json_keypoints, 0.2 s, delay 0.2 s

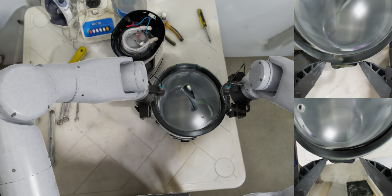R 360 -277 172, 4 21 -98, 99 -11 2, 81. L 372 -10 163, 0 -23 -97, -100 -1 0, 82. Camera 95 10 1150, 29 -2 -96, -6 -100 0
{"right": {"points": [354.6, -301.8, 288.8, 309.1, -271.5, 170.5, 410.0, -282.3, 172.5]}, "left": {"points": [371.4, 17.3, 279.5, 320.9, -11.2, 162.8, 422.5, -9.7, 162.7]}}

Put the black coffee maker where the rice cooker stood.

{"right": {"points": [351.1, -311.9, 305.1, 303.6, -280.9, 187.6, 405.4, -293.5, 187.8]}, "left": {"points": [370.7, 29.4, 295.4, 319.3, 1.6, 178.7, 421.8, 3.3, 178.2]}}
